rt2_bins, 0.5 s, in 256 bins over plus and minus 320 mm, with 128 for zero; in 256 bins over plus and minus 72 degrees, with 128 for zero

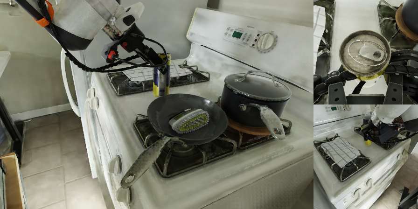R 601 108 124, 63 -31 -71, -26 -95 18, 58. Camera 234 -362 354, 51 68 -53, 81 -58 4

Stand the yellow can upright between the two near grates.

0 121 129 116 135 122 120 207
